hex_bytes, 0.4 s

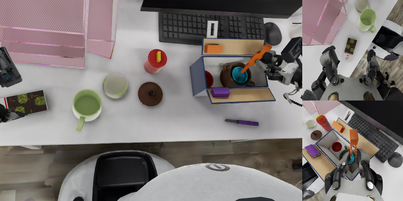R 514 691 305, -61 56 56, 67 0 74, 18. L -169 659 141, 49 82 31, 54 0 -84, 88. Camera 851, 23 95 22, 97 -24 0

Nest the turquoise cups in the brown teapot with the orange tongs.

8E77FD761800800800DE2800800800800800800444
